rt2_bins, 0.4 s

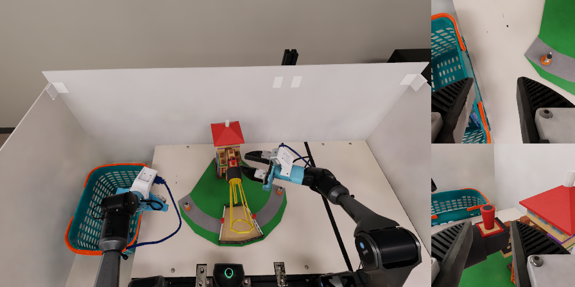R 357 -35 251, 40 90 -16, 91 -40 1, 39. L 265 296 186, 51 -4 -86, -32 -94 -14, 43. Camera -80 70 905, 63 0 -78, -2 -100 -1

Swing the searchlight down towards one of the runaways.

0 128 128 128 128 129 127 145 121 136 127 117 138 126 135
